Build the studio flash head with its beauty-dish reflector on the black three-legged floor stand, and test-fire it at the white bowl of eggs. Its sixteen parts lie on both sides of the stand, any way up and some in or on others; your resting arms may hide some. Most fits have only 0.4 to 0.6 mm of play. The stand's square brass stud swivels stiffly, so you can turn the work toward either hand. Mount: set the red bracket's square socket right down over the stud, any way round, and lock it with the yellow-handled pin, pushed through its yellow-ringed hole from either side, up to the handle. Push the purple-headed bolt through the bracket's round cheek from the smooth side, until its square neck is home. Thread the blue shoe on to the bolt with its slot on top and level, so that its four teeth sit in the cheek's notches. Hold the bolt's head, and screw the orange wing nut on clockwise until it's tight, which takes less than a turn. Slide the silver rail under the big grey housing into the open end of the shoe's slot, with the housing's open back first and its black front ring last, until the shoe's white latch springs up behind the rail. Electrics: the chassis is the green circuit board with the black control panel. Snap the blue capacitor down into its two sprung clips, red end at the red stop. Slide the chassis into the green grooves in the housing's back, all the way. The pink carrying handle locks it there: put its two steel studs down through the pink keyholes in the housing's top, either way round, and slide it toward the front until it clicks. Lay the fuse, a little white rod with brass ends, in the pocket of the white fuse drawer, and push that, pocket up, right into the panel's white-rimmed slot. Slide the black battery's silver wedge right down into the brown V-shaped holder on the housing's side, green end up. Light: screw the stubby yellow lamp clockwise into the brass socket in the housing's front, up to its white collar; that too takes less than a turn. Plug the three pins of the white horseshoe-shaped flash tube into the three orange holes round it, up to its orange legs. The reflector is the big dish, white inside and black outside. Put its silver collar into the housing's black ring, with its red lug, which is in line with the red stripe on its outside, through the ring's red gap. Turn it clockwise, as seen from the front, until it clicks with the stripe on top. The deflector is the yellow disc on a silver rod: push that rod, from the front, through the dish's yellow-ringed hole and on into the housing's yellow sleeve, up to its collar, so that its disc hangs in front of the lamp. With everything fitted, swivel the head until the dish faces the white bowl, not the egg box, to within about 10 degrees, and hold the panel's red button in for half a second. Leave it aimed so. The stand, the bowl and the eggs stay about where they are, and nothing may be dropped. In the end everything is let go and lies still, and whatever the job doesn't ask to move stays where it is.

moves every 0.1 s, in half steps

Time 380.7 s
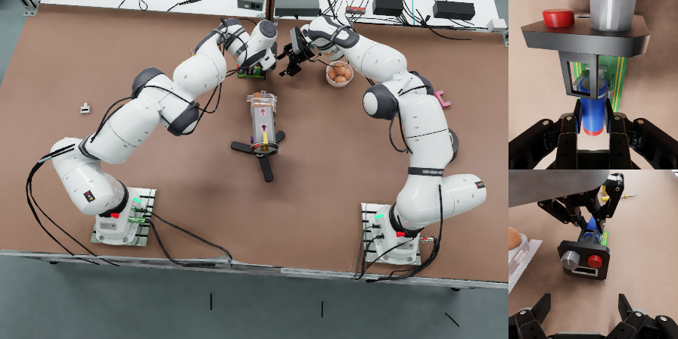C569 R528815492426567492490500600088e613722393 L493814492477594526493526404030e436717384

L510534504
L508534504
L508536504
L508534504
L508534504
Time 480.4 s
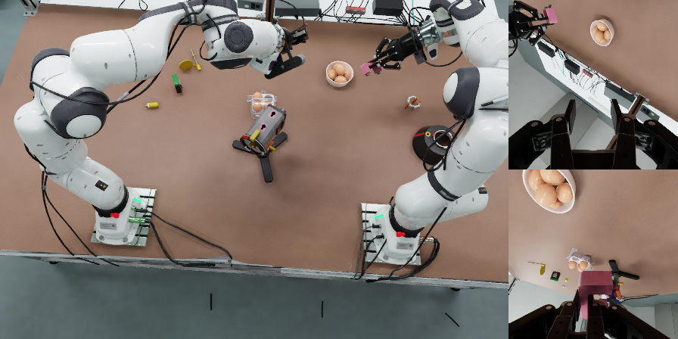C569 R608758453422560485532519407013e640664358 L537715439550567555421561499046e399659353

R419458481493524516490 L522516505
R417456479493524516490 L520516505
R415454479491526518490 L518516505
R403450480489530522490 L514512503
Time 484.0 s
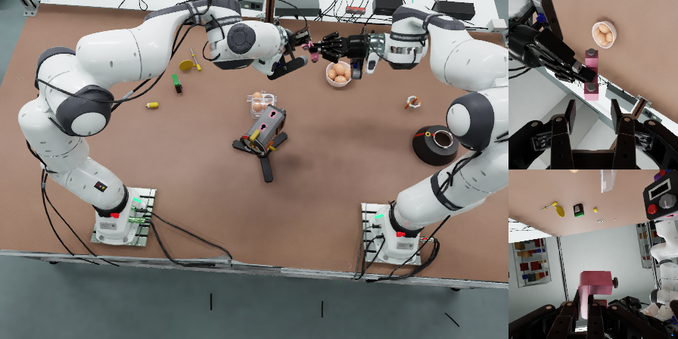C569 R549730448401515509489483402013e633657341 L539716440551566555421562499046e401660355

hold
R498504506
R498502508
R498502508
R498502508
R498502508
R498502508
R498502508
R498502508
R498502508
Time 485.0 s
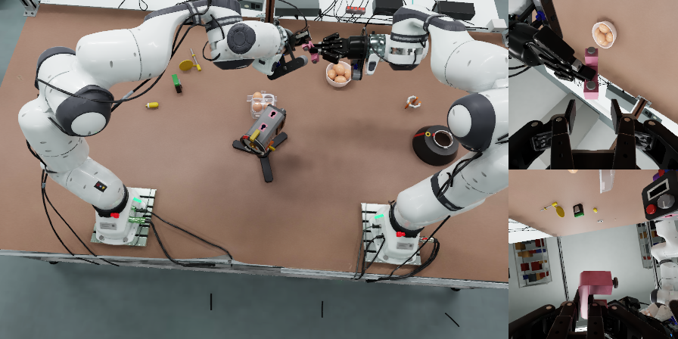C569 R549730447402515509488483402013e633657341 L539716440551566555421562499046e401660355

R498502506
R498502506
hold
hold
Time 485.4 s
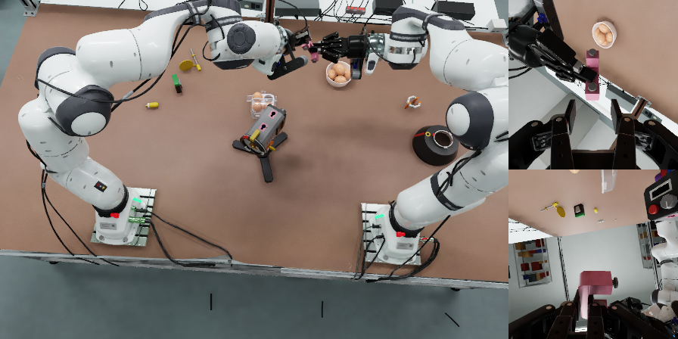C569 R549730448402515509488483402013e633657342 L539716440551566555421562499046e401660355

hold
R500498496
R500498496
R500498496
R500498496 L508510510
R500498496 L515520517
R500498496 L521528525
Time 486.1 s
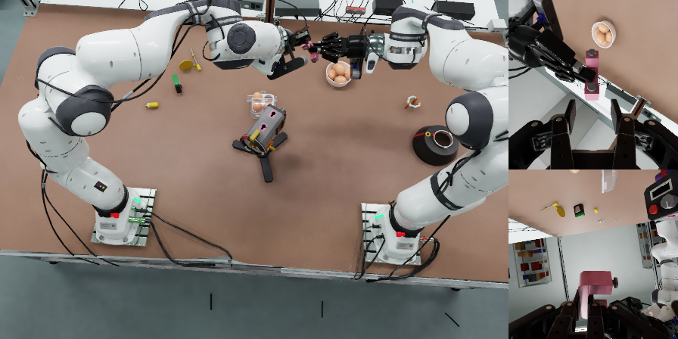C569 R549730448401515509489483402013e633657342 L539717440551567555421561499046e401660355

L527532529
L531532533
L529526529
L531522527
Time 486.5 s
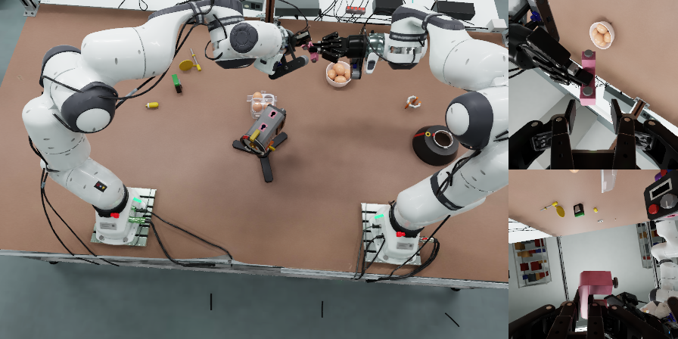C569 R548730448401515509489483402013e633657342 L540720442551567554421561498046e403661358

L529520523
L529520523
L531520523
L531522523
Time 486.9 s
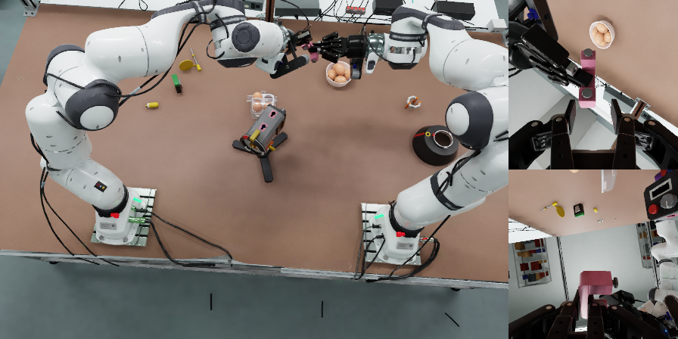C569 R548730448401515509489483402013e633657342 L541722444551567554421561498046e404662359

L531518519
L529516515
L526512511
L524510509
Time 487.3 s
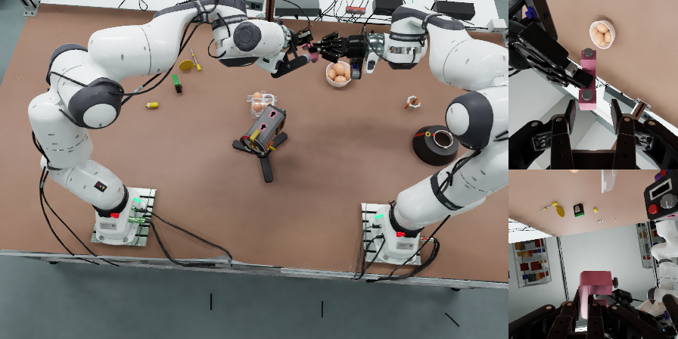C569 R548730448401515509489483402013e633657342 L542723445551567554421561498046e405663361

L522510507
L520510507
L516508505
L510504504
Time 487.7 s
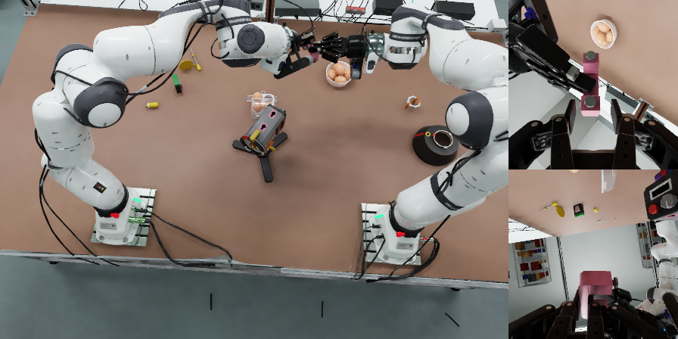C569 R548730448401515509489483402013e633657342 L545724446551567554421561499046e407665362

L504500502
L500496500
L496496498
L496496498
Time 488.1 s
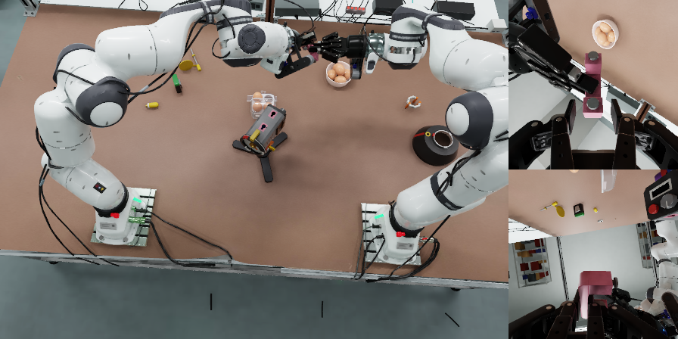C569 R548730448401515509489483402013e633657342 L545724446552566554421562499046e407665363

L494498498
L494498498
L494498498
L494498498
L494498498
L494498498
L494498498
L494498498
L494498498
L494500498
L494500498
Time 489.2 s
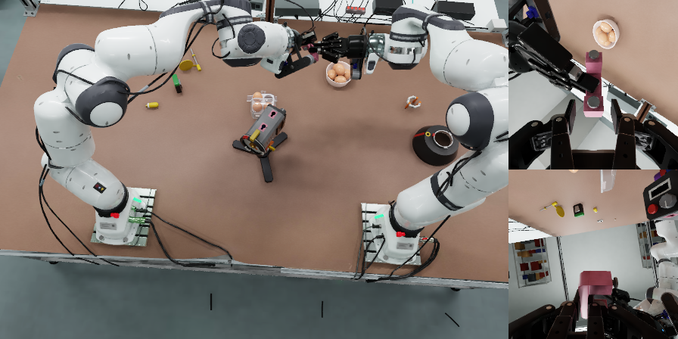C569 R549730448401514509489483402013e633657342 L546724446552566554422562500046e407665363

L494502498
L494502498
L496502498
L498502498500500502460
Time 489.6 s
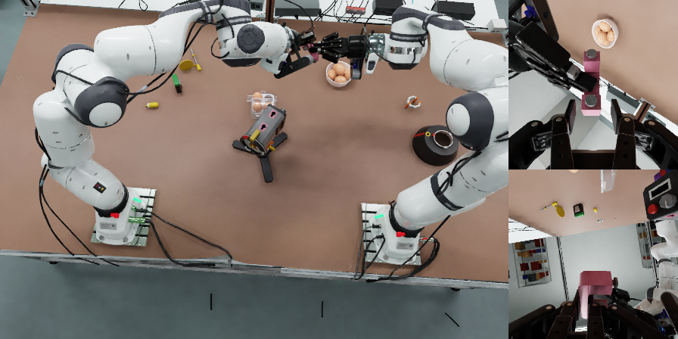C569 R549730448401514509489483402013e633657342 L545724446551566555421562499046e407665362

L500500498500500500460
L500500498500500500460
L502500500500500500470
L500502500498498502478
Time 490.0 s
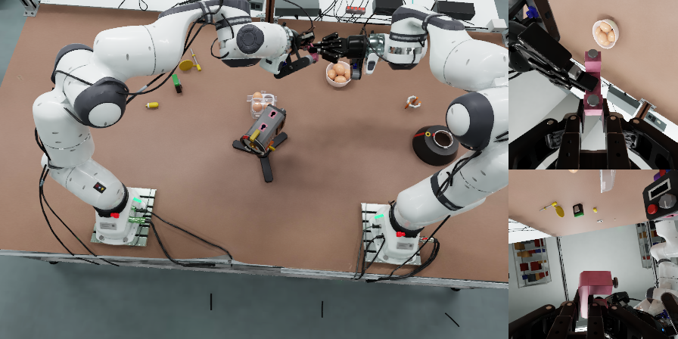C569 R548730448401515509489483402013e633657342 L545724446552566555422562500023e407665362

L500502502498498502478
L500502502498498502478
hold
hold
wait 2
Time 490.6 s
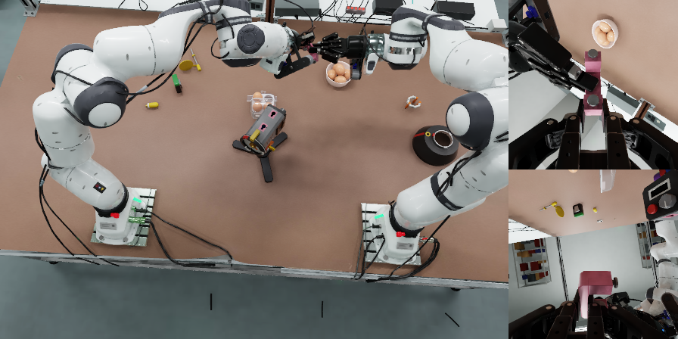C569 R548730448401515509489483402013e633657342 L545724446551566555421561499023e407665362

hold
R502500502
R504500502
R504500504
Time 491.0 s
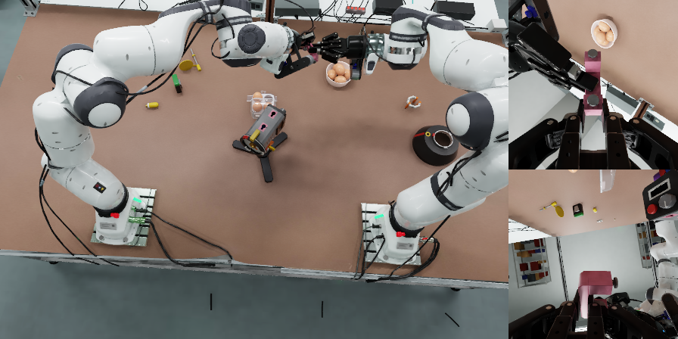C569 R548730448401515509489483402013e633657342 L545724446551567555421561499022e407665362

R504500504
R504500504 L502502502
R504500504 L502502502
R504500504
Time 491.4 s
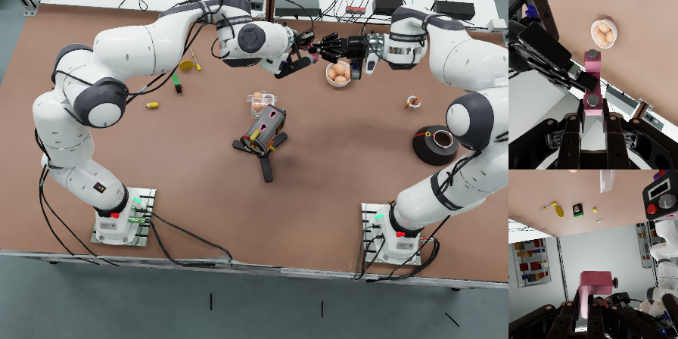C569 R548730448401515509489483402013e633657342 L545724446551567555421561498022e407665362

R504500504500500500515
R504500502500500500515
R502500502500500500515
R500500500500500500507 L504500500
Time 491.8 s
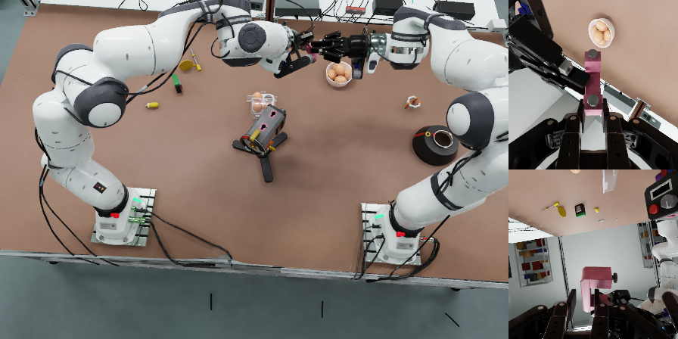C569 R550730449402514510488483402028e633657342 L544724447549568555420560497022e407665362

R490502494 L510496496
R486502491 L510496496502504498490
R486502491 L510496496502504498490
R488502492 L510496494
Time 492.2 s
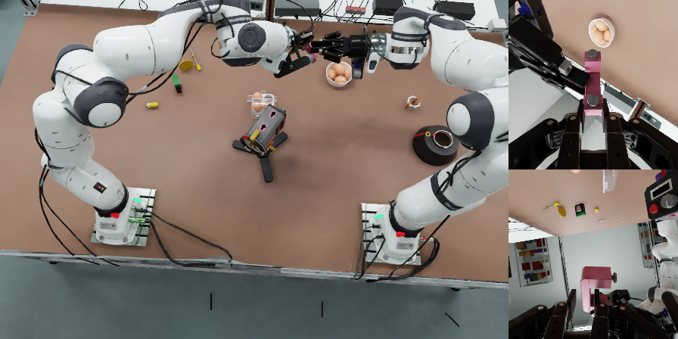C569 R550730448402514510488483402028e633657341 L544724447550567555420561497022e407665362

R490502494 L510498496
R496502498 L508500496
L504500498
hold
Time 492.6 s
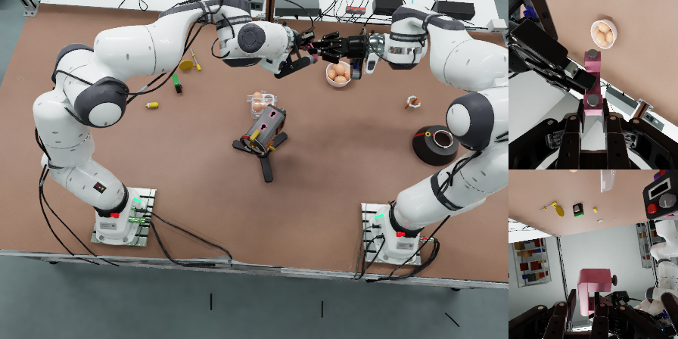C569 R548730448401514509489483402028e633657341 L545724446551567554421561498022e407665362

R502502502
R502502502 L486502503
R502502502 L470504503
R502502502 L454506506
R502502502 L438508507
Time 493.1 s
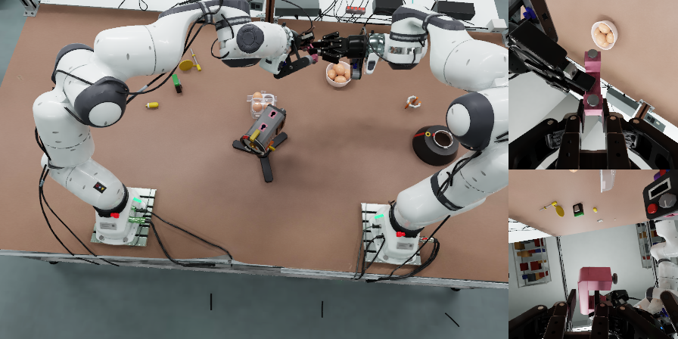C569 R548730448401514509489483402028e633657341 L544725446552567554421562499022e406665362

R502502502 L426506507498494500490
L418504503492488500490
L422500497482476497490
L428496491476468495490
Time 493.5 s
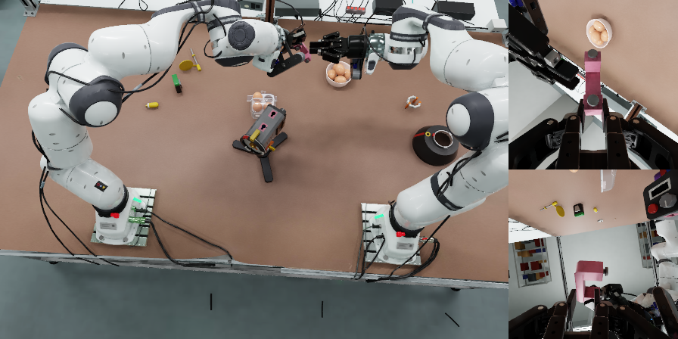C569 R549730448401514509489483402028e633657341 L538727449551568553423563492022e404663361

L433496489470460495490
L435500489466456495490
L437500489464452495490
L440498490464452493490
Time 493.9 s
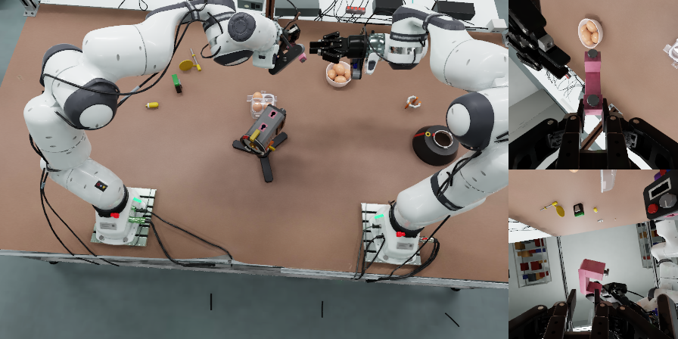C569 R549730448401514509489483402028e633657341 L533728448544575550429563468022e402662359

L444496494464452493490
L446494496464452493490
L448494496466452493490
L450492496466450493490
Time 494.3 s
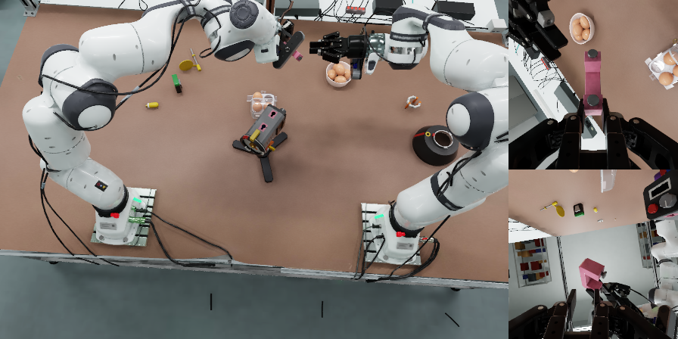C569 R549730448401514509489483402028e633657341 L528728448537582545441558444022e402661359

L452492494464450493490
L454492494464450493490
L454492496464452491490
L456494496464452491490
